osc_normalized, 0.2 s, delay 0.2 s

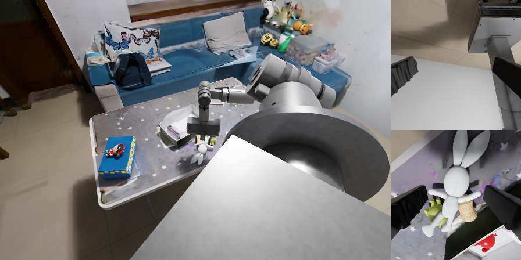R 399 -581 96, 0 0 -100, 86 52 0, 71. L 542 450 161, -73 0 -68, 0 -100 0, 96. Base. Head -52 48. Camera 40 -49 918, 41 -53 -75, -80 -60 -1

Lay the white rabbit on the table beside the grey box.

[-0.003, 0.001, -0.049, -0.008, 0.008, 0.012, -0.47, 0.000, 0.000, 0.000, 0.000, 0.000, 0.000, -1.00, 0.000, 0.000, 0.000, 0.000, 0.000]
